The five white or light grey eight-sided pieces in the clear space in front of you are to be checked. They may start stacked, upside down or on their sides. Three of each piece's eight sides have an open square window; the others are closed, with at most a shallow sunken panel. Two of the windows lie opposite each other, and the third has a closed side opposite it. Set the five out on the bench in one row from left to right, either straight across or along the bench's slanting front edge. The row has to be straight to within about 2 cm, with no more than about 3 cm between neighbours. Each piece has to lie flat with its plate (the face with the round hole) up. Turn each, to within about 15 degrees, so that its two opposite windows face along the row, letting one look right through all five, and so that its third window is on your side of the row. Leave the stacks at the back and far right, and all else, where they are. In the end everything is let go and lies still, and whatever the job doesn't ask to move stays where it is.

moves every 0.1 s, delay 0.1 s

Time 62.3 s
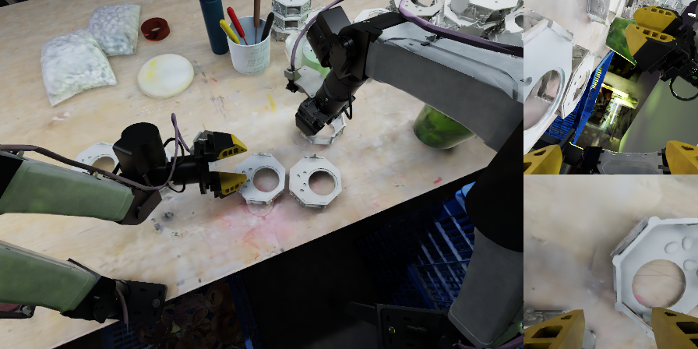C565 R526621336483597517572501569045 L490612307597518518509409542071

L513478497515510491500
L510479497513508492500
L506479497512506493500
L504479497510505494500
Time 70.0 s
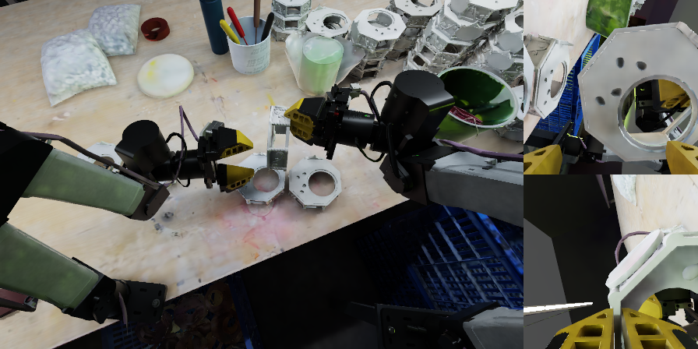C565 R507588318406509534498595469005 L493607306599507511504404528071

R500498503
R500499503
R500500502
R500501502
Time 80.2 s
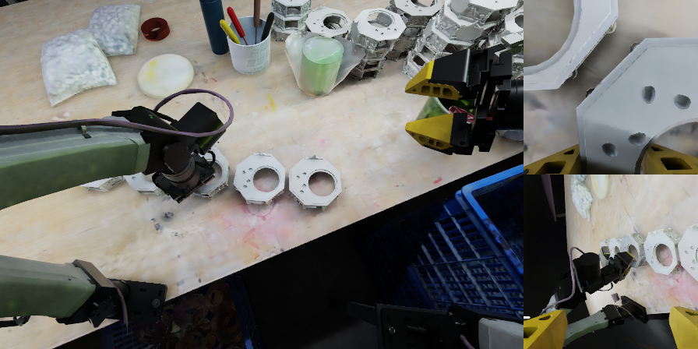C565 R549573307417545534539589477069 L456633303485598515575501566038

L502501499500500499530
hold
hold
L500500498
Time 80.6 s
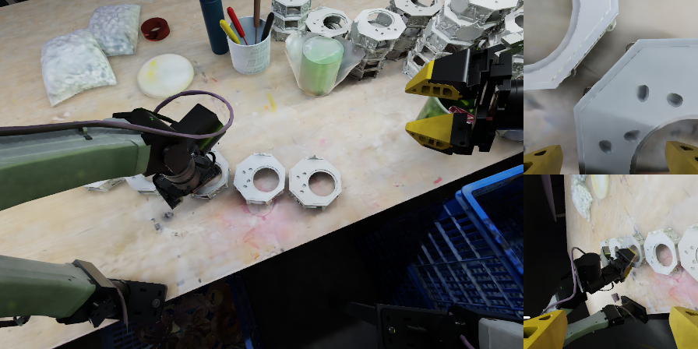C565 R549573307417545534539589477069 L456633303486598515575500566070

hold
L501482497
L502464495
L504452495
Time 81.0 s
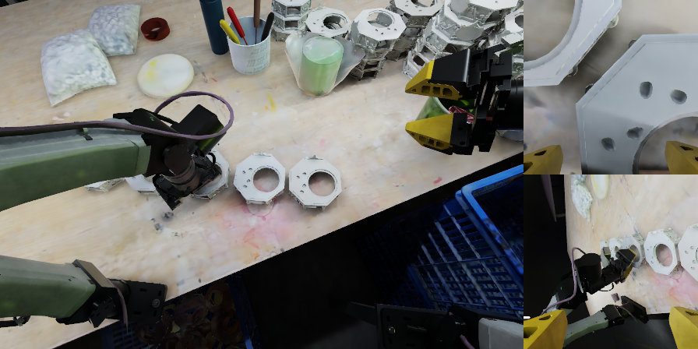C565 R549573307417545534539589477069 L456632302486598514576502566070

L504446497
L491449498501505501500
L477451498501511503500
L465451503503517505500
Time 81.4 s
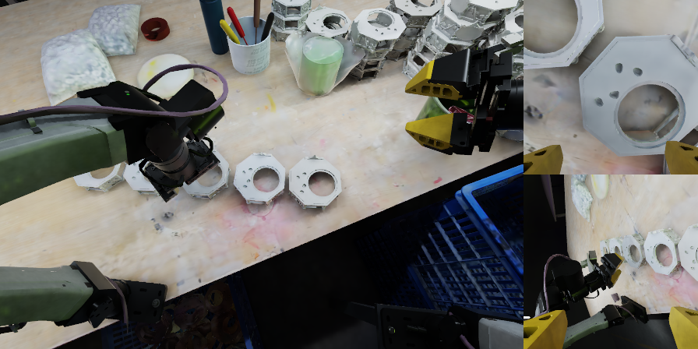C565 R549573307417545534539589477069 L458618302489598517577498564070

L459450508505520505500
L458454512506523505500
L458459513506525506500
L464466512506526506500
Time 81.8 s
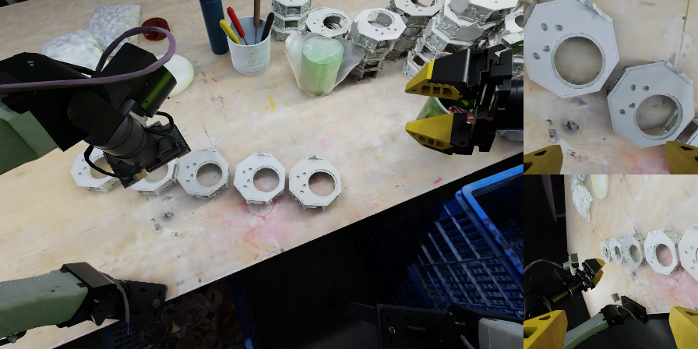C565 R549573307417545534539589477069 L447604305490597524586496552070

L472470511506527505500
L485479507505521504500
L495484506504515502500
L500488505503509501500
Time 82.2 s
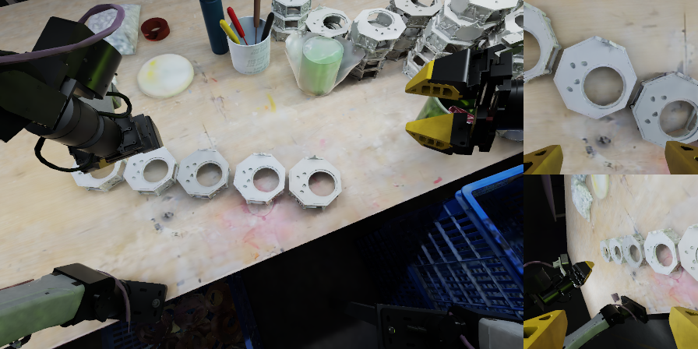C565 R549573307417545534539589477069 L438598306491595528594498535070

L500489505503505500500
L500489505503503500500
L500490505504503499500
L501491504503502499500
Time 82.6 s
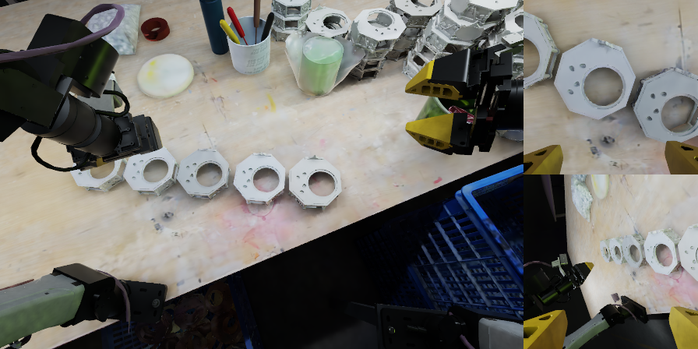C565 R549573307417545534539589477069 L438597307492595529596499529070

L500495503
L500496503
L499498501
hold
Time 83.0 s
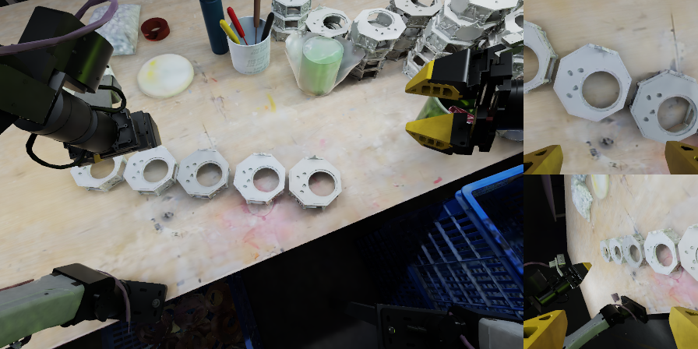C565 R549573307417545534539589477069 L438596307493595531596498527070

hold
hold
hold
hold
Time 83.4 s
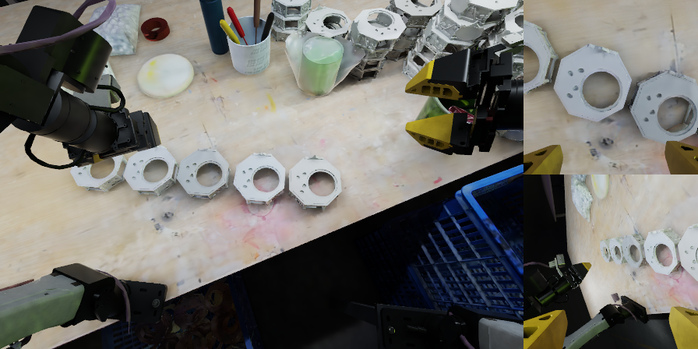C565 R549573307417545534539589477069 L438596307493595531596498527070

hold
hold
hold
hold
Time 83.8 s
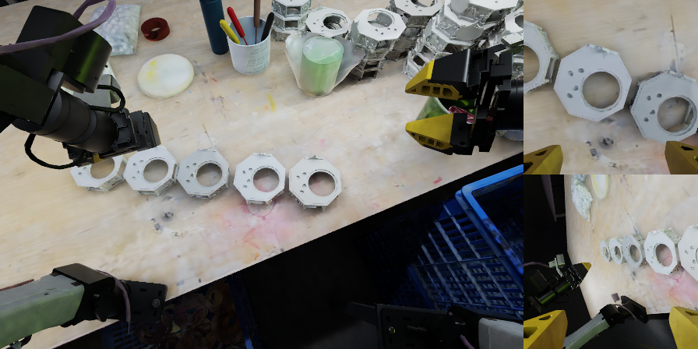C565 R549573307417545534539589477069 L438596307493595531596498527070

hold
hold
hold
hold
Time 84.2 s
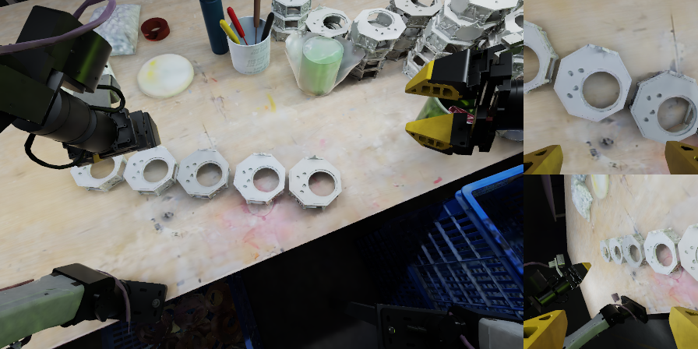C565 R549573307417545534539589477069 L438596307493595531596498527070

hold
hold
hold
hold
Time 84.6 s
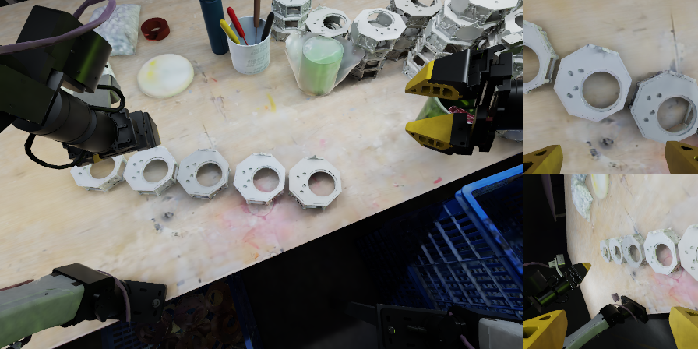C565 R549573307417545534539589477069 L438596307493595531596498527070

done
